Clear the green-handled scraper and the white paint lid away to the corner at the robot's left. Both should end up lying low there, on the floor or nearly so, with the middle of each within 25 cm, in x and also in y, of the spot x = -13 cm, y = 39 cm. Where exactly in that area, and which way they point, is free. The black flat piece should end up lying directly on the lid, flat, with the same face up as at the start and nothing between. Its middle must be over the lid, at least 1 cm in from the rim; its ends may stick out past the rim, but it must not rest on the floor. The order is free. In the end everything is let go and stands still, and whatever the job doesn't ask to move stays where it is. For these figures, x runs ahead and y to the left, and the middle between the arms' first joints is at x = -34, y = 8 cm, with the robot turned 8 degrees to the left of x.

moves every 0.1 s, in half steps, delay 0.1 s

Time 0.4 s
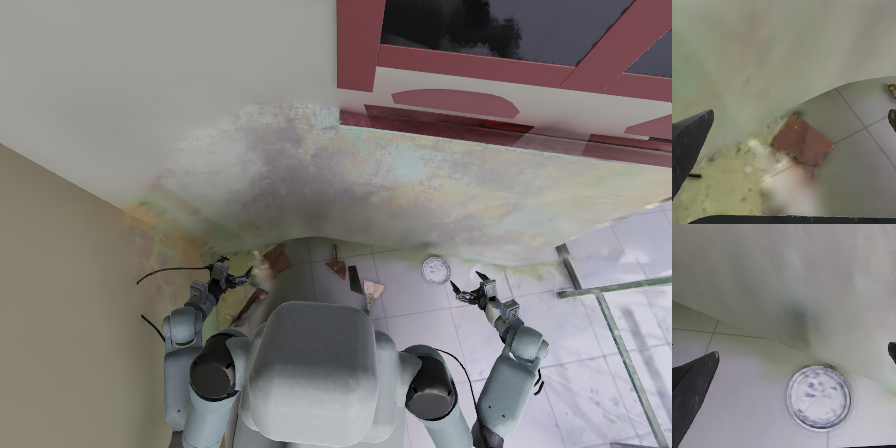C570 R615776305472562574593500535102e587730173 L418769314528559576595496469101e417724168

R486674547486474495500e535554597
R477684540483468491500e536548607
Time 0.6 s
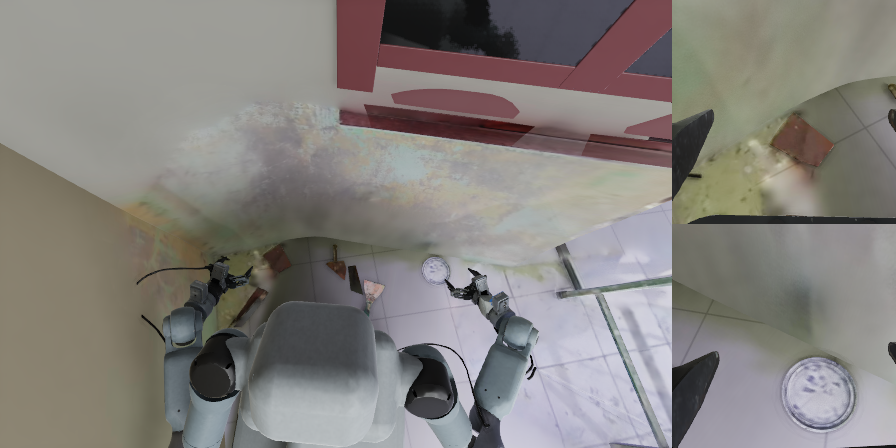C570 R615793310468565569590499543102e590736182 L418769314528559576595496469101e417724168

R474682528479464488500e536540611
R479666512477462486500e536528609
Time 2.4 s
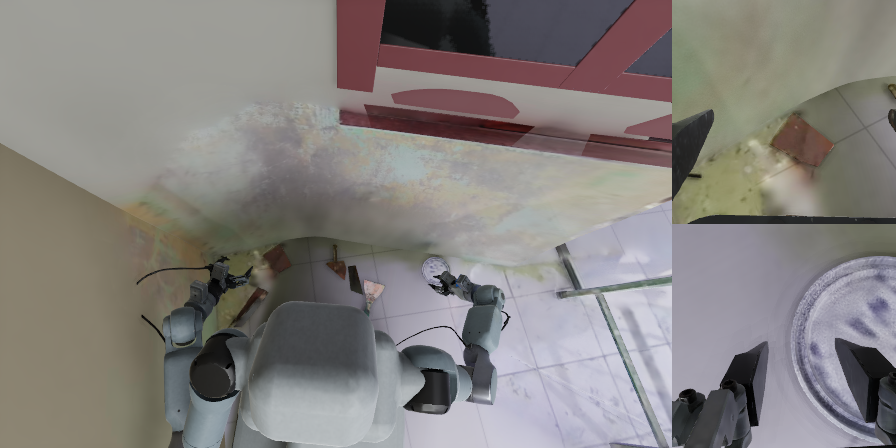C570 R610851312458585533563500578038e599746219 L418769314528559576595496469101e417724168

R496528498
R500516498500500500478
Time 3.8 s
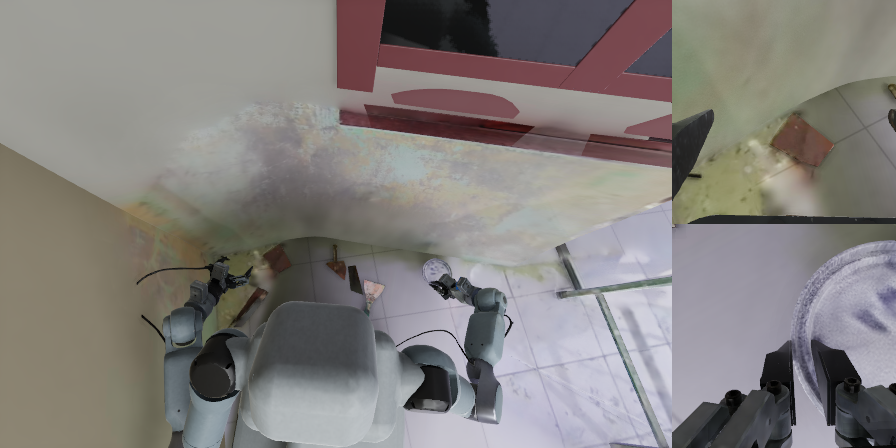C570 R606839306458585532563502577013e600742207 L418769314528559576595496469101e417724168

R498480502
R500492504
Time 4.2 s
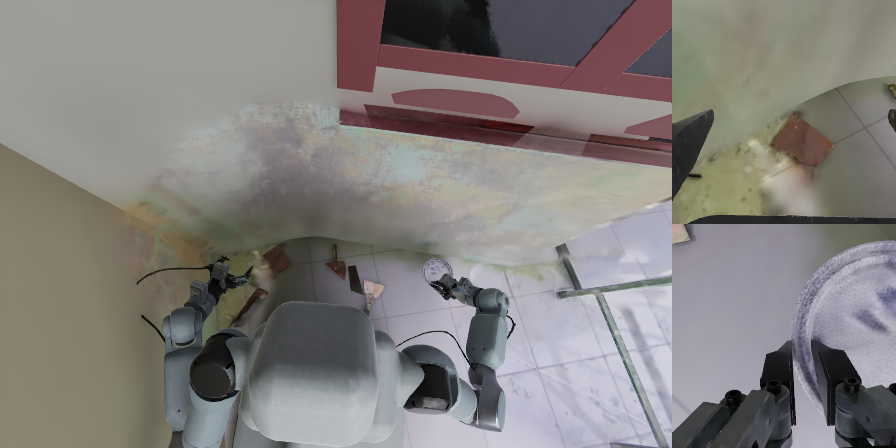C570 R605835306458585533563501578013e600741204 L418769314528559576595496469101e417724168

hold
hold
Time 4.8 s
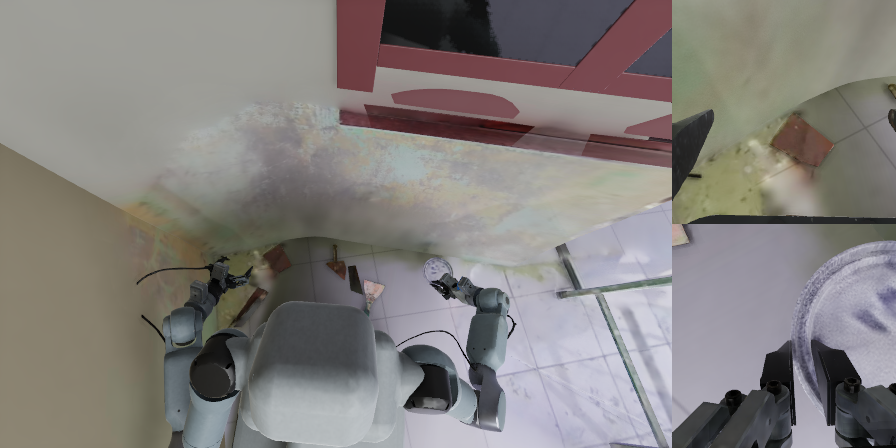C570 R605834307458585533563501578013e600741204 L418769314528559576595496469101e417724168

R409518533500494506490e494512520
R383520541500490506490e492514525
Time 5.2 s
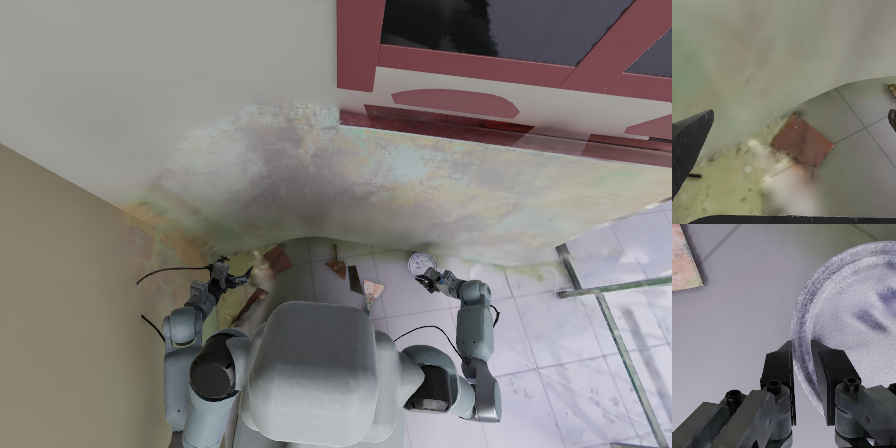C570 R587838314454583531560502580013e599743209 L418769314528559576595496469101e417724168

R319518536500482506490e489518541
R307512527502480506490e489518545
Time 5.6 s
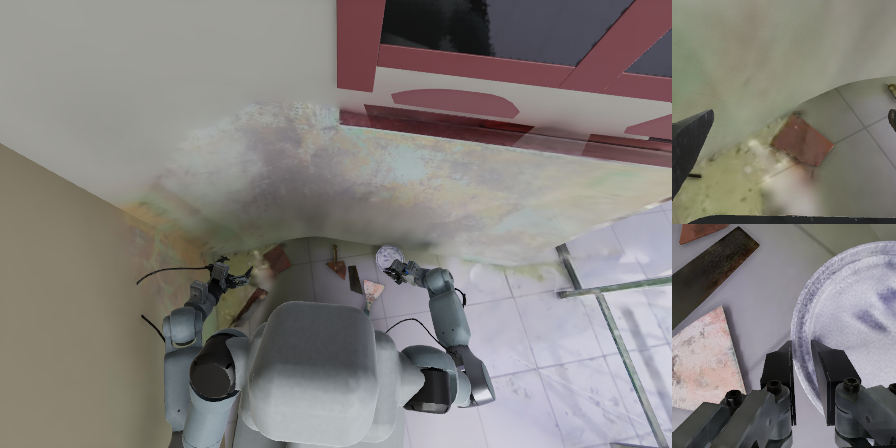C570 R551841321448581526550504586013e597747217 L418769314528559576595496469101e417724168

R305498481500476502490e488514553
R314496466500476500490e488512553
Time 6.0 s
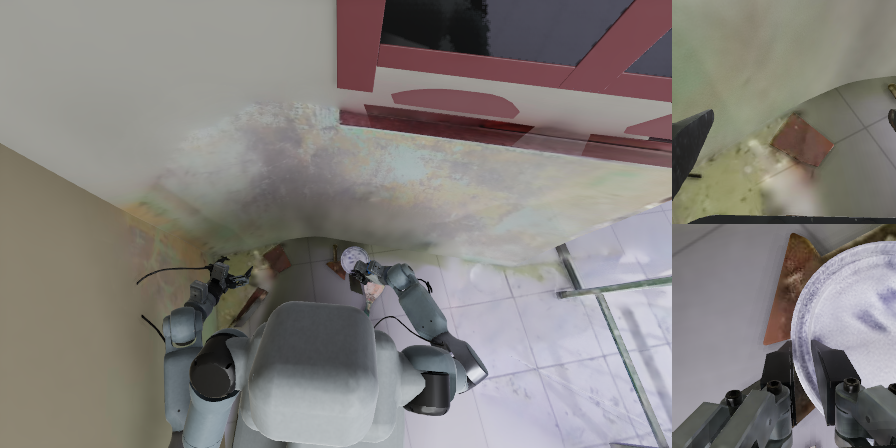C570 R514842316445581518537504593013e595749227 L418769314528559576595496469101e417724168

R363492433502476496490e490506549
R385494431502476496490e488504547
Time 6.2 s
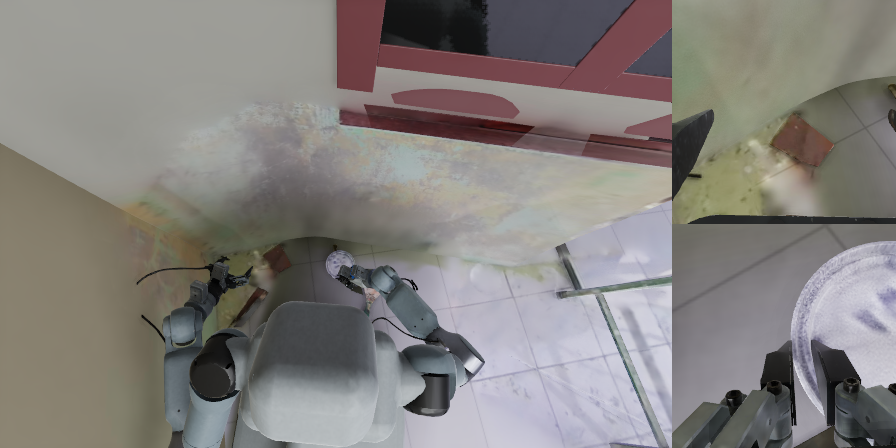C570 R499841310445582514530503595013e594750232 L418769314528559576595496469101e417724168

R403494430502478496490e491502541
R427496436502482494490e491500535
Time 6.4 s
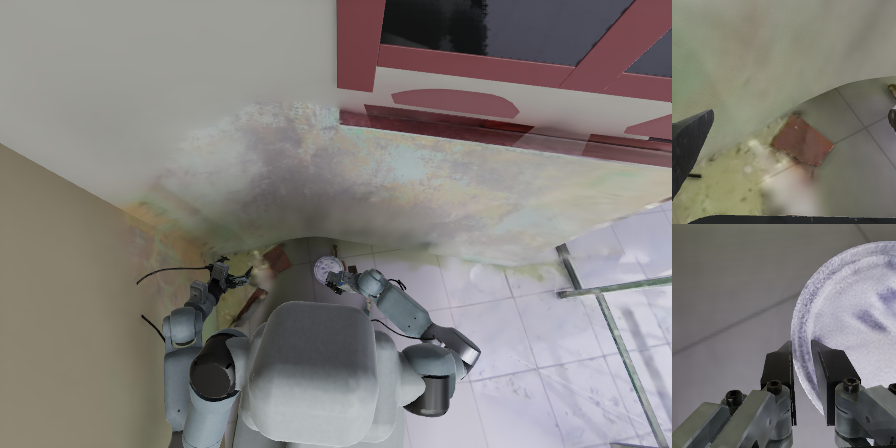C570 R489841303445583511522502597013e594750236 L418769314528559576595496469101e417724168

R444496446502484496490e492500529
R461496459500488498490e494500522
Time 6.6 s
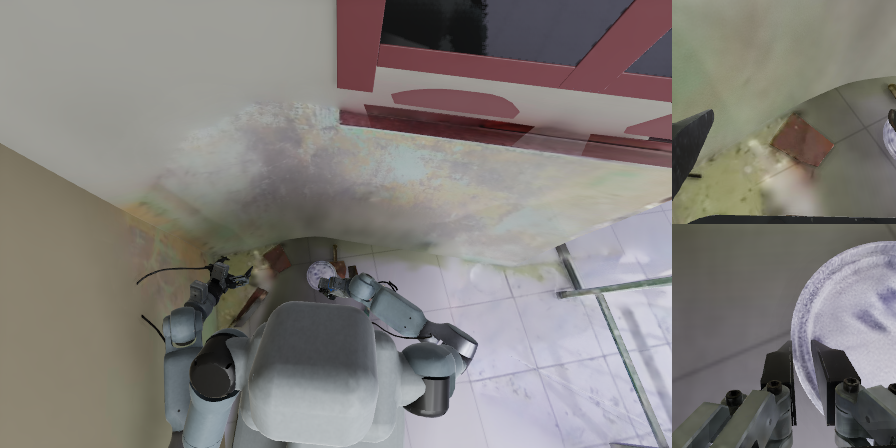C570 R481841296446584507515501599013e593750240 L418769314528559576595496469101e417724168

R478498476500494498490e497500514
R489498491e498500506
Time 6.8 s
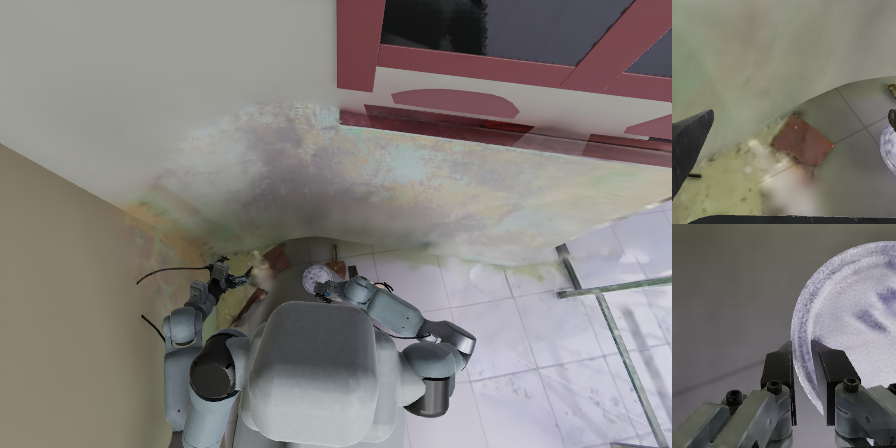C570 R479841294447584506513501599013e593750241 L418769314528559576595496469101e417724168

R494498498
hold
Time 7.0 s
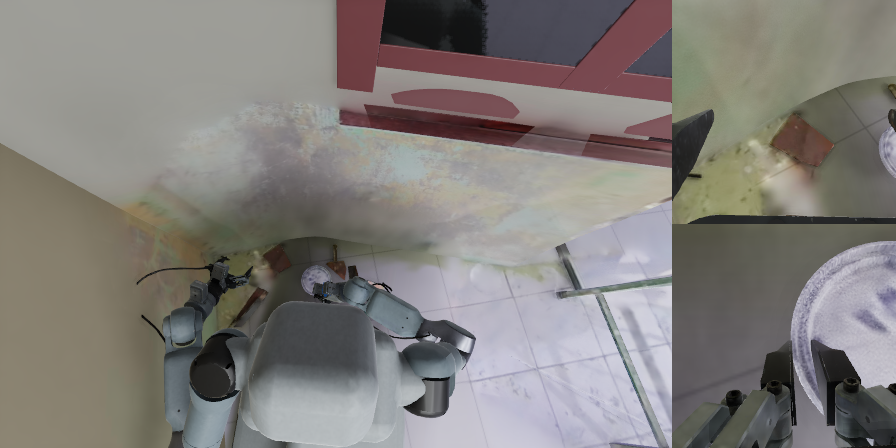C570 R478841293447585506513501599013e592750242 L418769314528559576595496469101e417724168

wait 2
R498522502
R498538502
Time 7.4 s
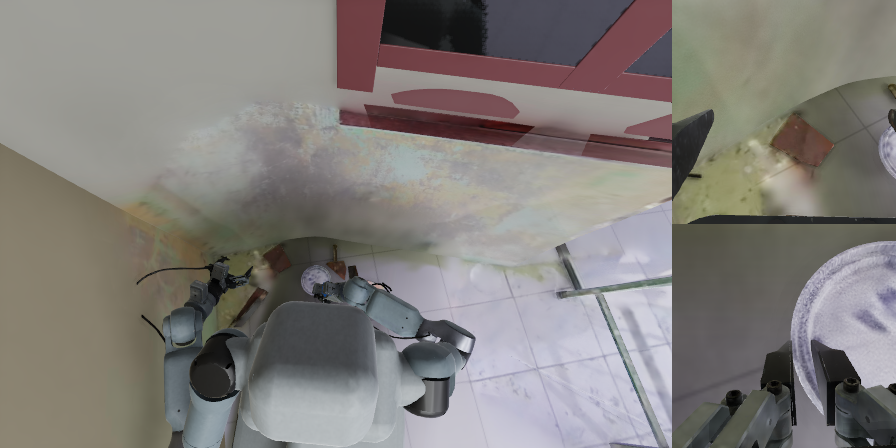C570 R478841293447584506513501599013e592750242 L418769314528559576595496469101e417724168

R504542498
R506536496
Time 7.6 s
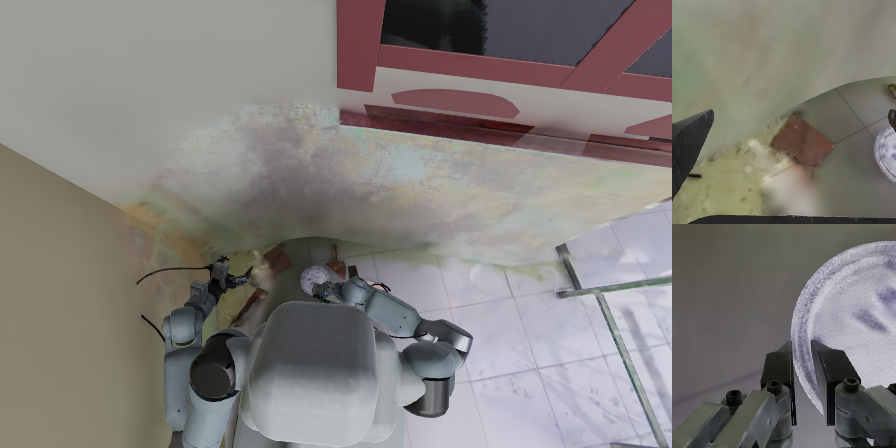C570 R477844293446584506513501599013e591751242 L418769314528559576595496469101e417724168

R504532498
R504528498
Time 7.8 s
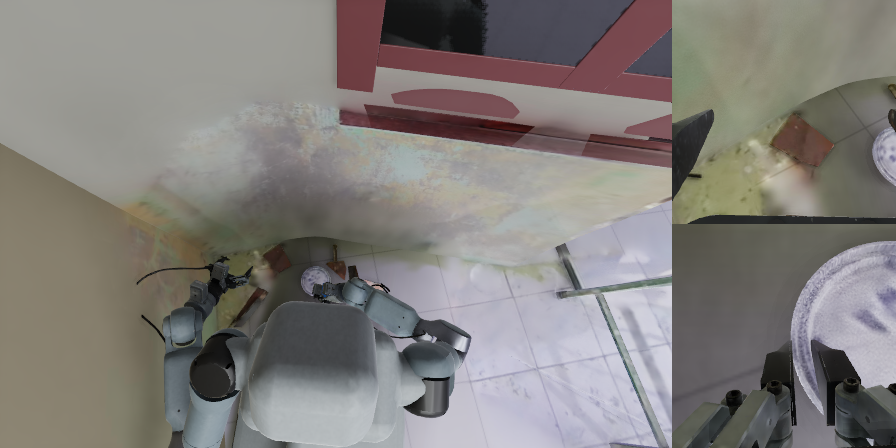C570 R478847293446584506513501599013e590751242 L418769314528559576595496469101e417724168

R504524498
R502520498
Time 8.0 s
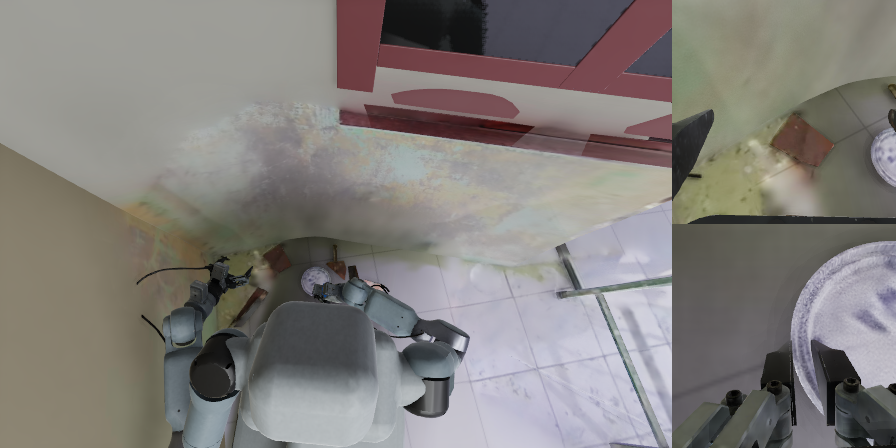C570 R478850293447584506513501599013e589752242 L418769314528559576595496469101e417724168

R502514498
R502514498
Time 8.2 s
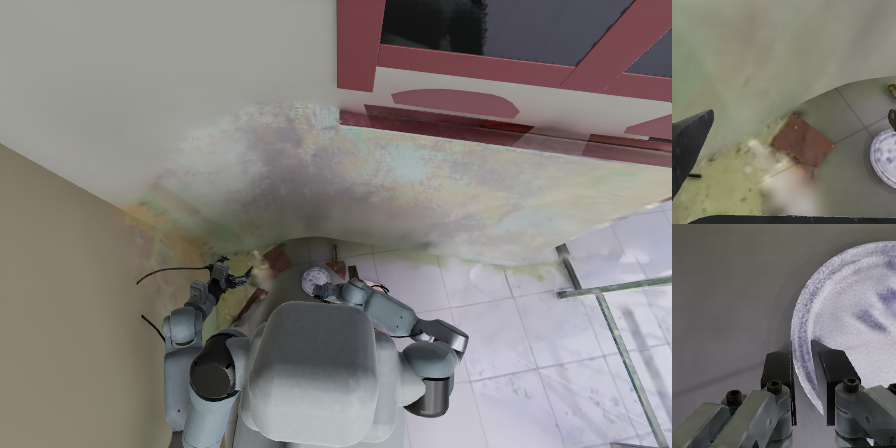C570 R478851293447584506513501599013e588752242 L418769314528559576595496469101e417724168

R502514498
R502516496
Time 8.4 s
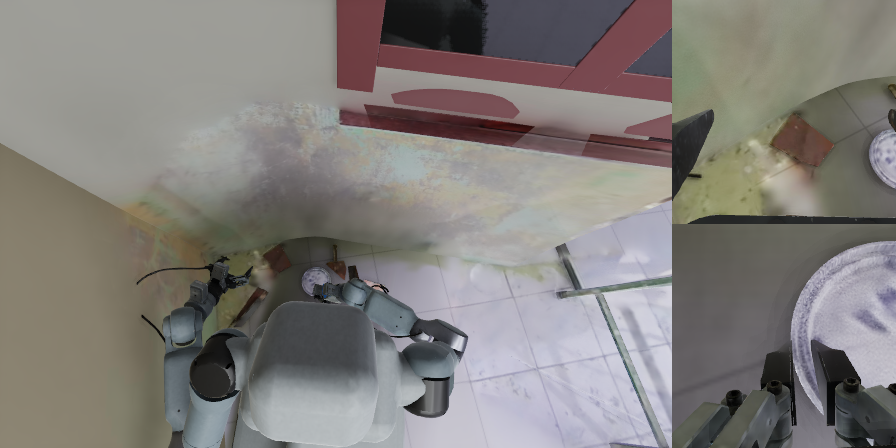C570 R478852293447584506513501599013e588752242 L418769314528559576595496469101e417724168

R502514496
R502510498
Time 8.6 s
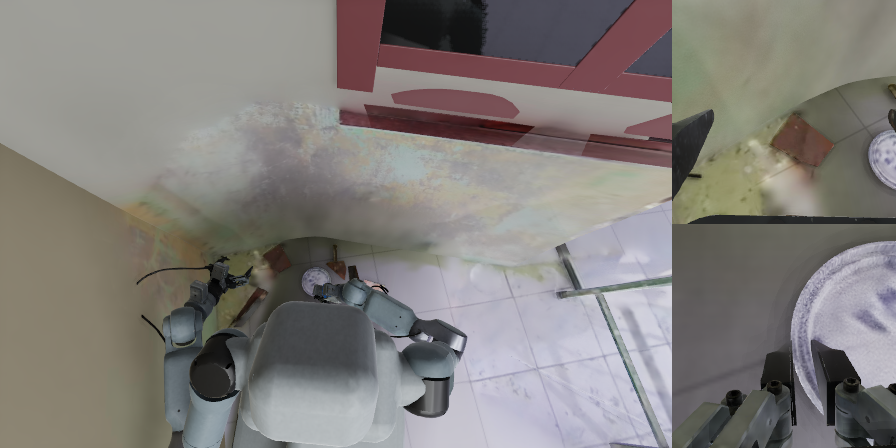C570 R478853293447584506513501599013e588753242 L418769314528559576595496469101e417724168

R502506498
hold
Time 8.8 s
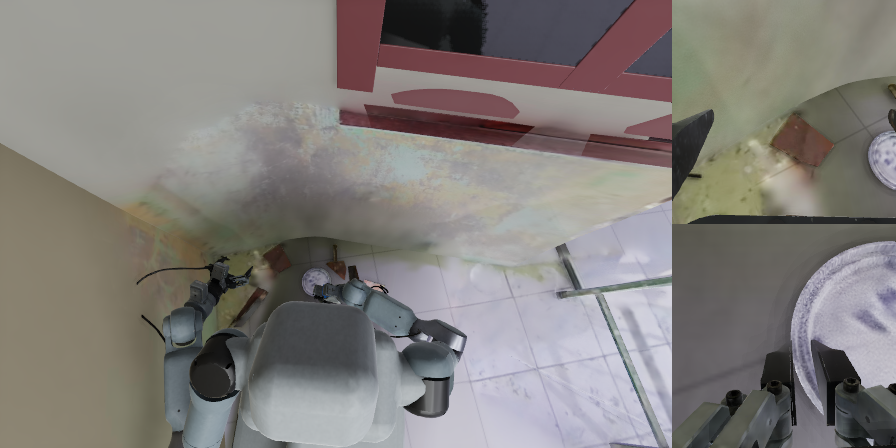C570 R478854293447584506513501599013e587753242 L418769314528559576595496469101e417724168

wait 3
R500502498500500500520
R500500500500500500520
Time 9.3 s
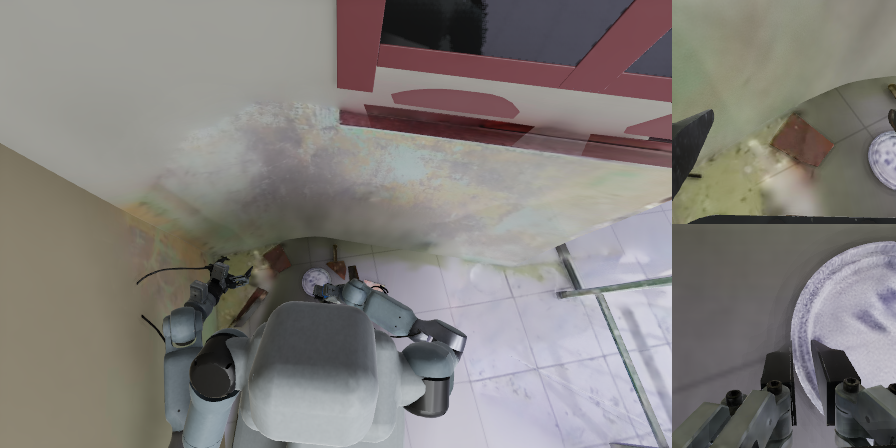C570 R478854293447584506513501599014e587753242 L418769314528559576595496469101e417724168

R500500500500500500516
R500500500500500500505
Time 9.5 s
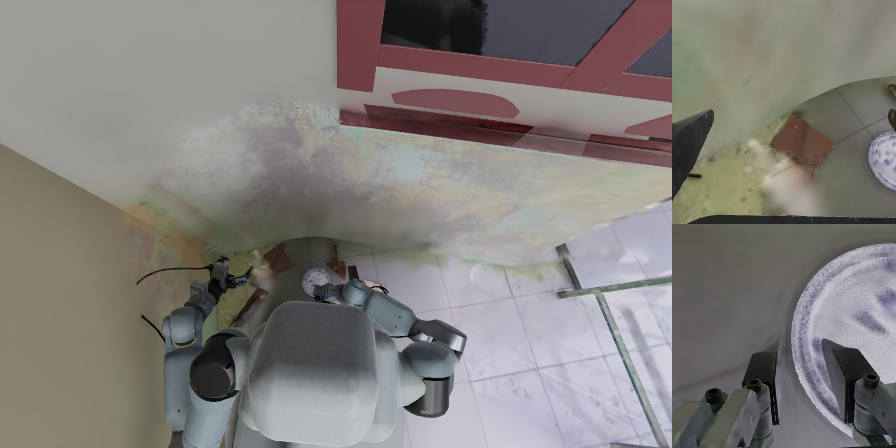C570 R478854293447584506513501599031e587753242 L418769314528559576595496469101e417724168

hold
hold
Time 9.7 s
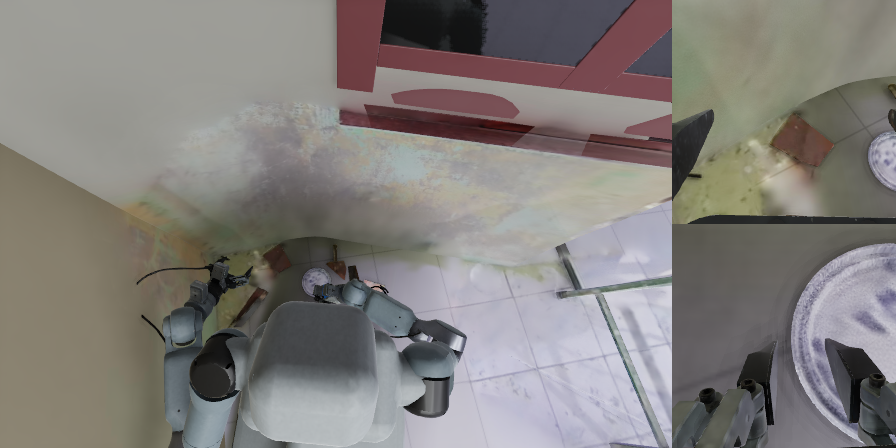C570 R478854293447584506513501599031e587753242 L418769314528559576595496469101e417724168

hold
R500480500
R500458500
R498432502500500500513
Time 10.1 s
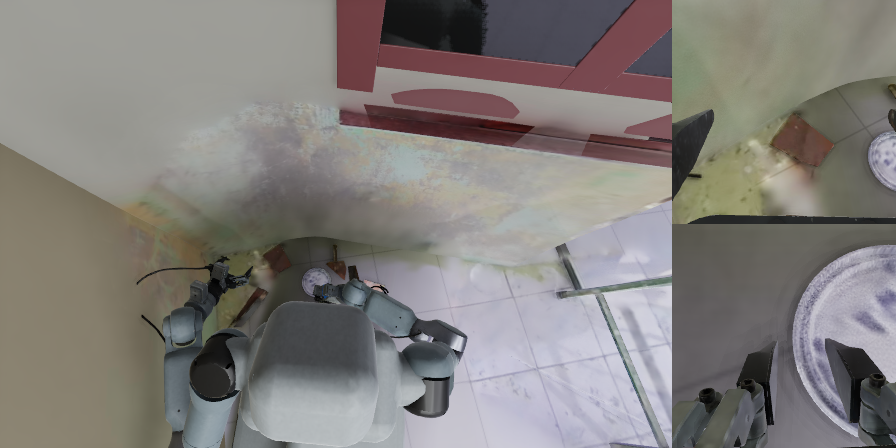C570 R478852293447585506513501599031e588752242 L418769314528559576595496469101e417724168

R498418504502500500513
R494406506502500502525
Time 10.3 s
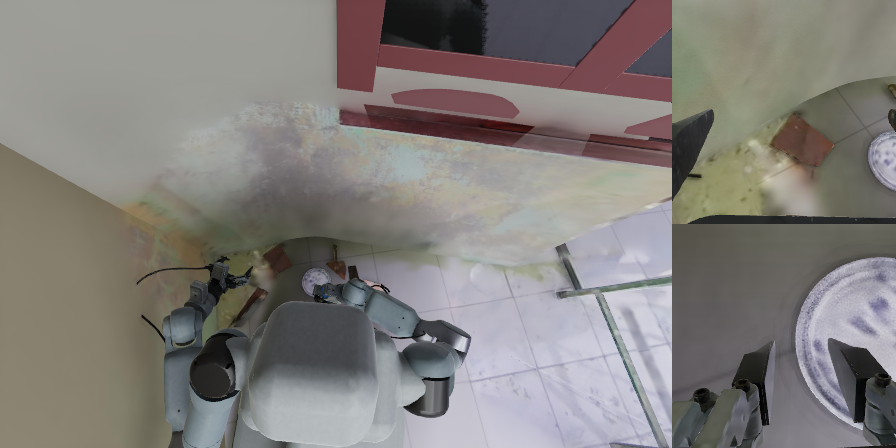C570 R479846292448585506513501599038e591751242 L418769314528559576595496469101e417724168

R494404504500500504518
R494438506502500504512
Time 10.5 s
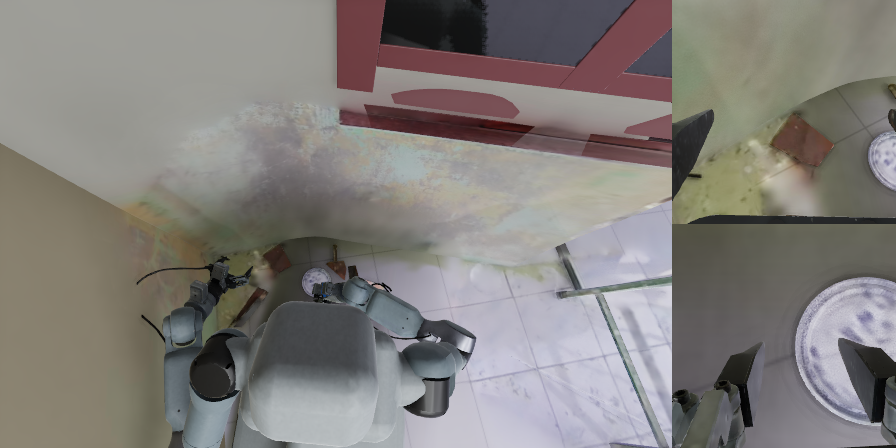C570 R478835292448585505513501599057e594749242 L418769314528559576595496469101e417724168

R498474506
R502496500
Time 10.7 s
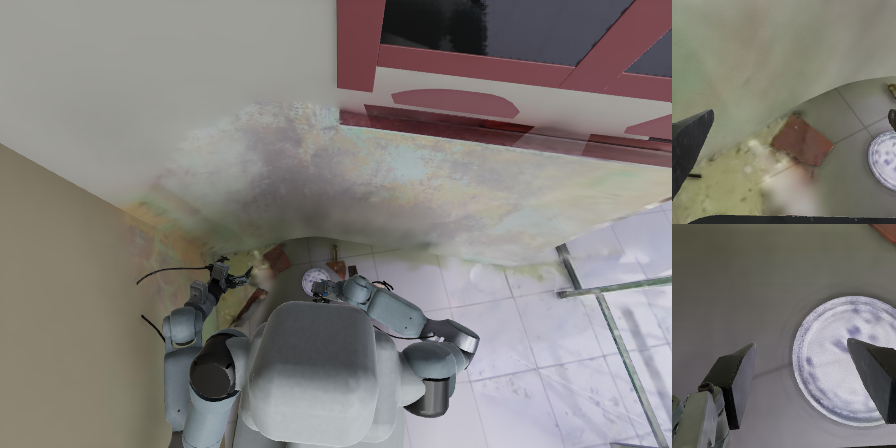C570 R478832293447584506513501599060e595748242 L418769314528559576595496469101e417724168

hold
hold
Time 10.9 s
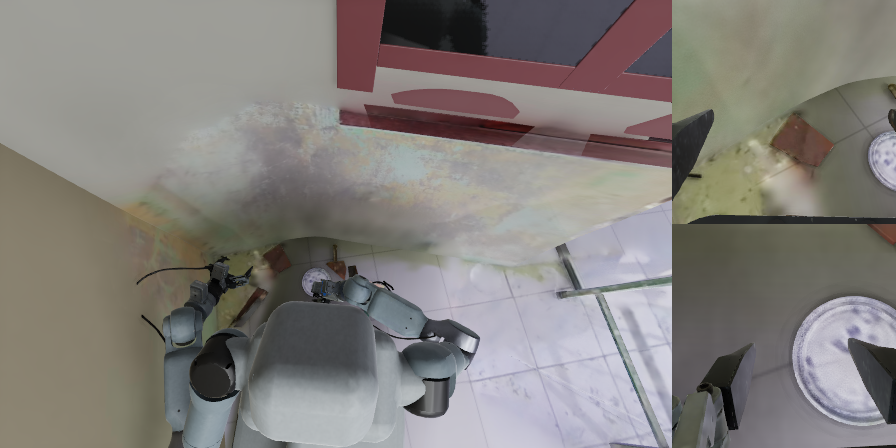C570 R478832293447584506513501599060e595748242 L418769314528559576595496469101e417724168

hold
R500498502e500500500
R494494506500504504500e498502496
R485488509501512508500e499502488
R479484514503518512500e500504480
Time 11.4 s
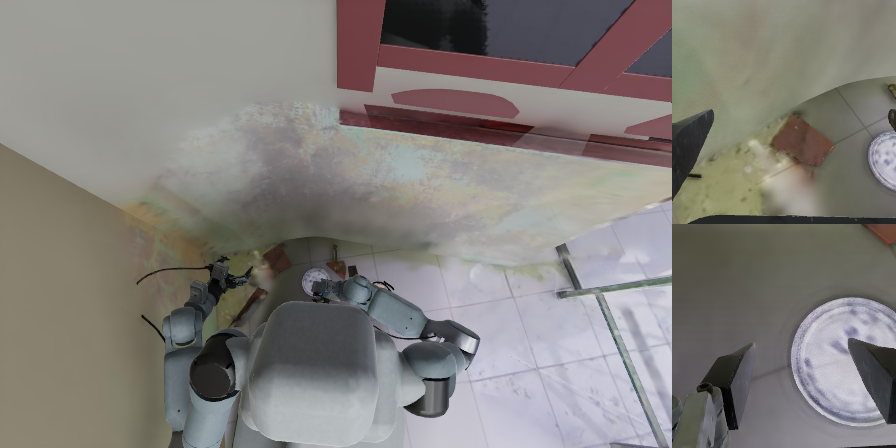C570 R477831294446583508515501599060e595748241 L418769314528559576595496469101e417724168

R479480516501522514500e498504474
R484478525501528516500e498504468
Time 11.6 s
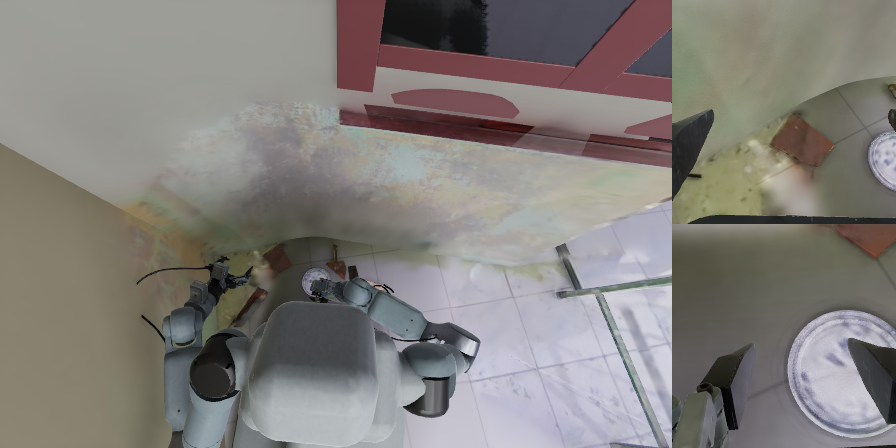C570 R475829295442581513523501597060e595749239 L418769314528559576595496469101e417724168

R488476531503534516500e499504462
R498478532501538516500e499504456
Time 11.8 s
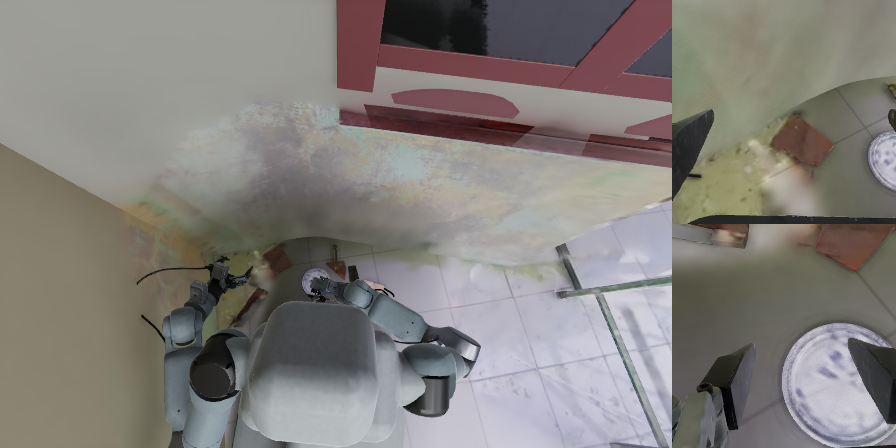C570 R474827299440577520534502594060e595749236 L418769314528559576595496469101e417724168

R509478535499544516500e498502452
R527484538497550514500e500500450
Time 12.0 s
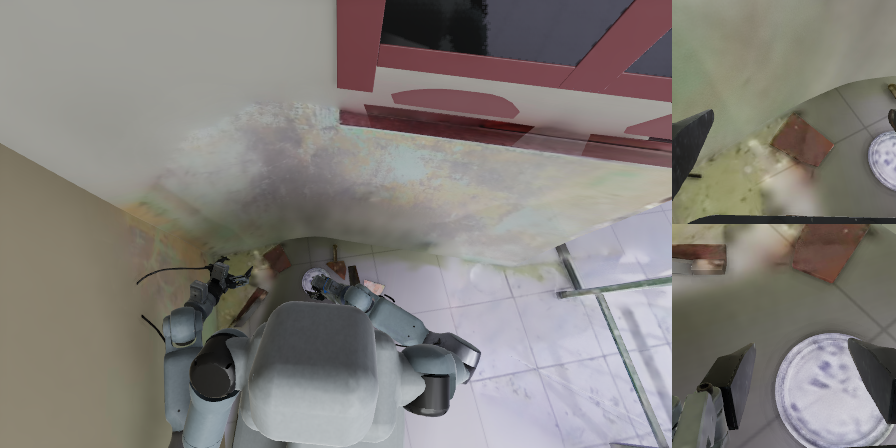C570 R474824303439573529547504588060e595750231 L418769314528559576595496469101e417724168

R543492535493552512500e500498448
R560502529491554509500e498498446
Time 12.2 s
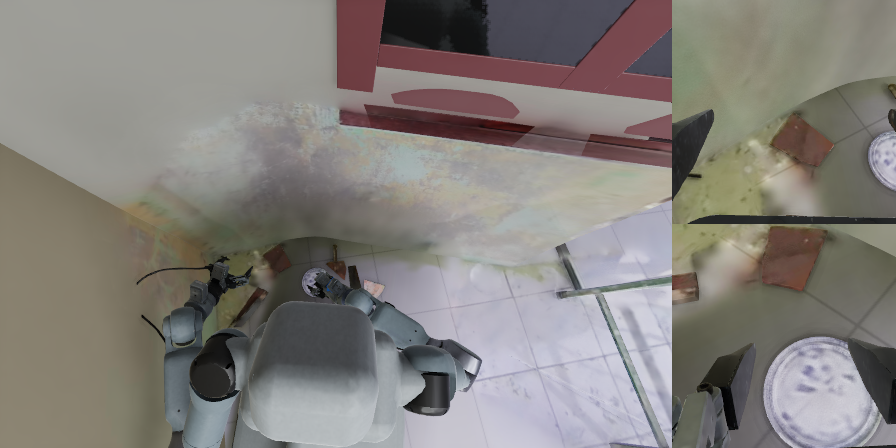C570 R477823307442571540563508577060e594750226 L418769314528559576595496469101e417724168

R577510522490558505500e498494446
R590522505486558501500e498492446
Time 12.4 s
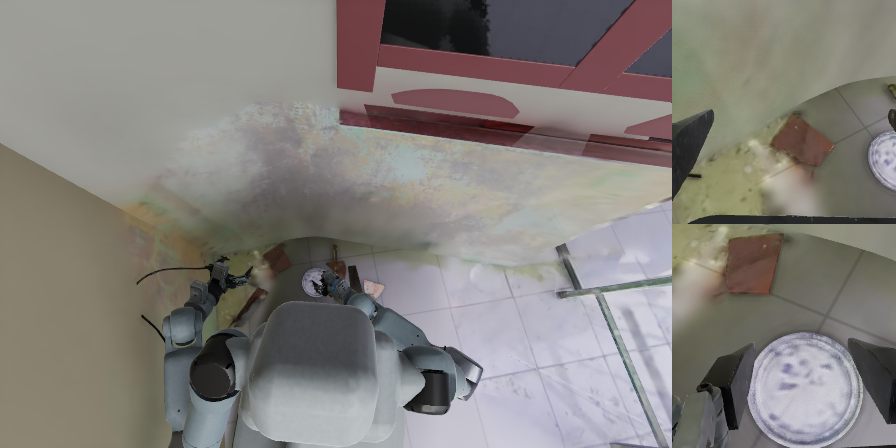C570 R485823310449571549577513562060e594749221 L418769314528559576595496469101e417724168

R599530490482558499500e498492448
R608536472478556494500e498490448
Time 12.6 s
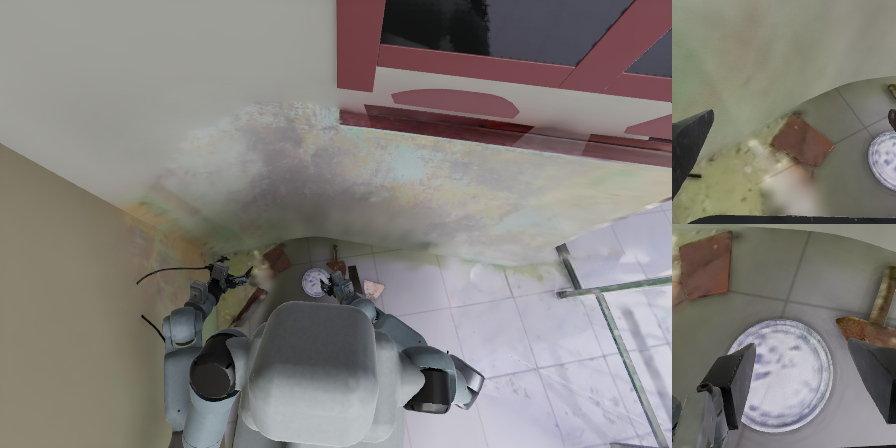C570 R497827310464575555591516538060e594748214 L418769314528559576595496469101e417724168

R610540456477552492500e498488452
R605540444477550490500e500488454
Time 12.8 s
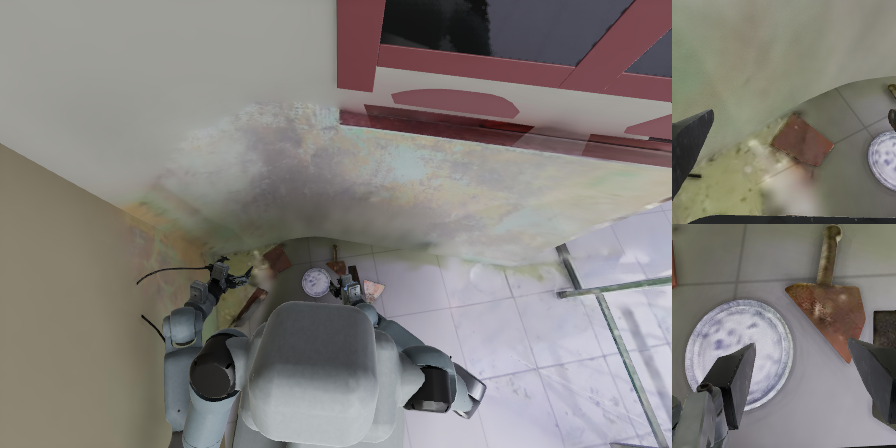C570 R509832306477581554597516518060e594747209 L418769314528559576595496469101e417724168

R600538431475546488500e499488458
R588534423475540490500e499486462
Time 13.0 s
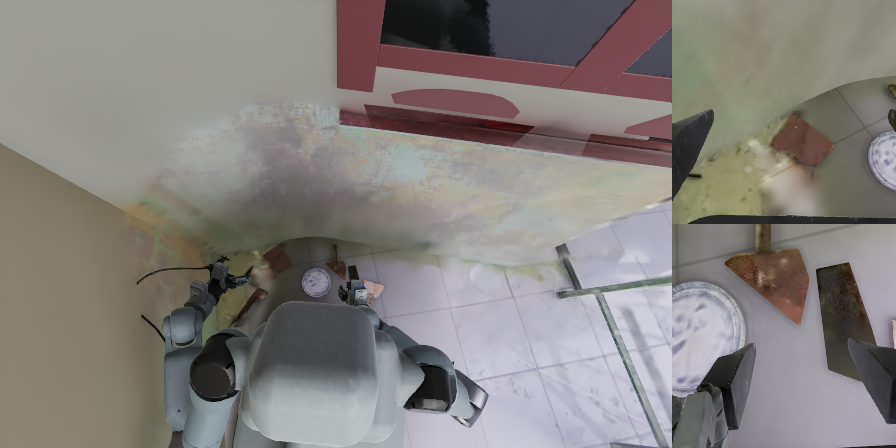C570 R518835301487585550599513504060e594746206 L418769314528559576595496469101e417724168

R578528424477536490500e499486466
R568522427479530490500e498488472
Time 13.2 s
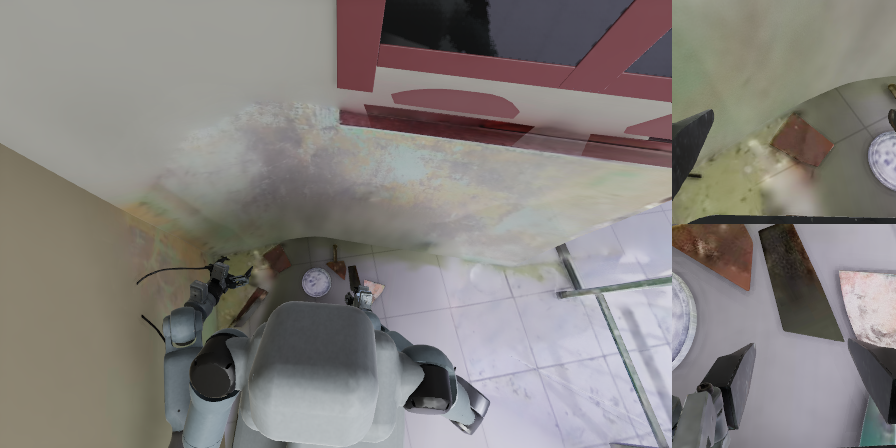C570 R529839290500591541599507485060e594745201 L418769314528559576595496469101e417724168

R551516440483522491500e500490478
R536510455488516493500e499494484
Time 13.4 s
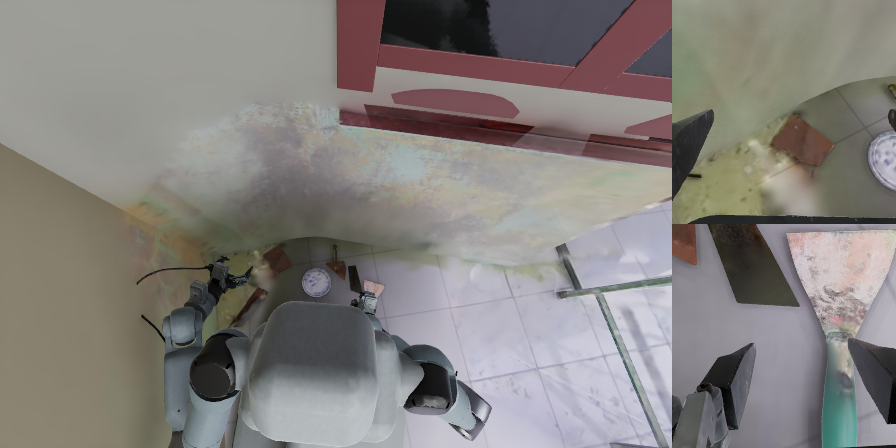C570 R533841285505593536597504478060e594744199 L418769314528559576595496469101e417724168

R518504473494510498500e499496490
R507500488e500498494
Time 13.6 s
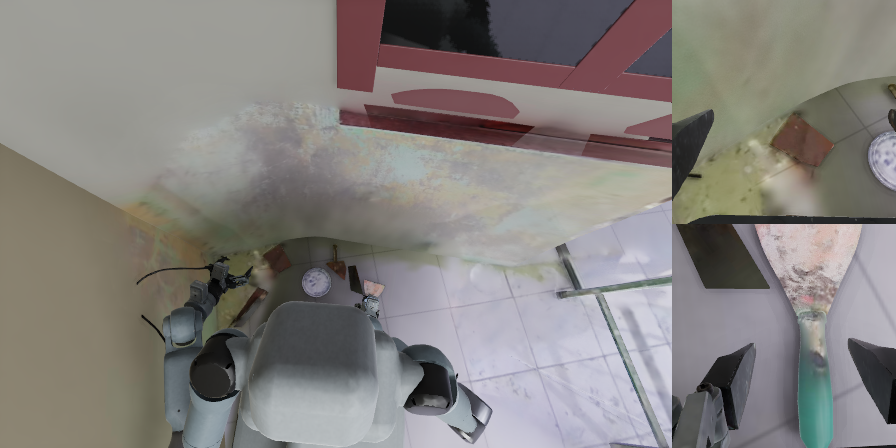C570 R536842281508594533596501473060e594743198 L418769314528559576595496469101e417724168

hold
hold
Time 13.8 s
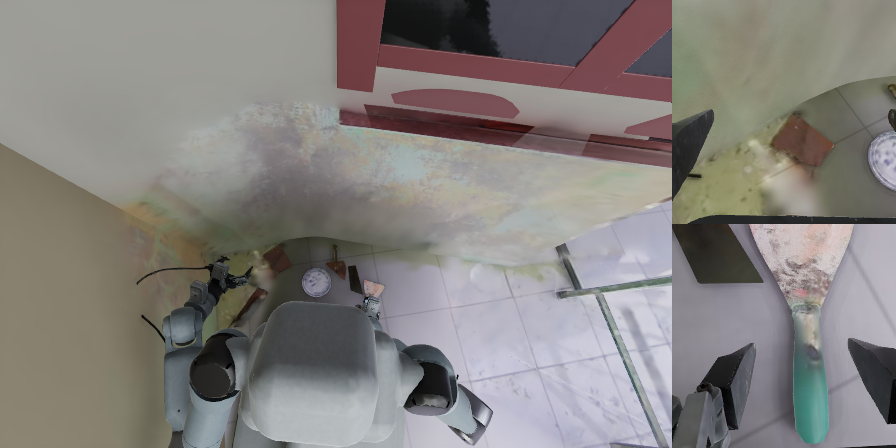C570 R537842280509594532596501472060e594743197 L418769314528559576595496469101e417724168

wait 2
R504520500
R506538498
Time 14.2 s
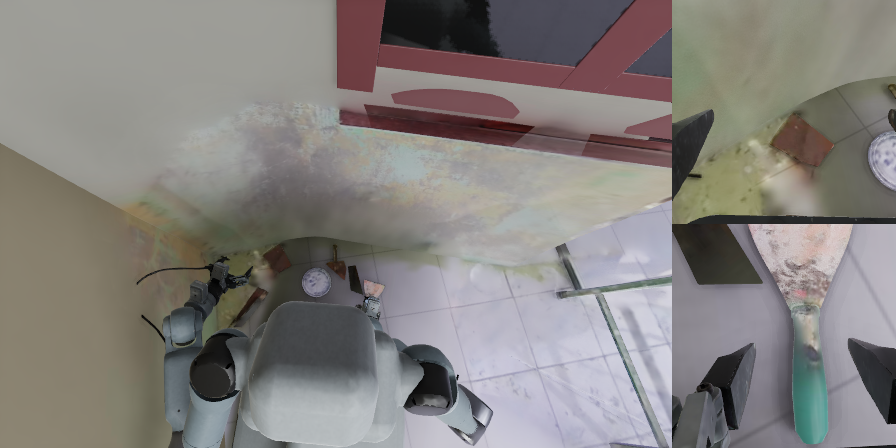C570 R537842280508594532596501472060e594743197 L418769314528559576595496469101e417724168

R510546497
R506546496498502498500
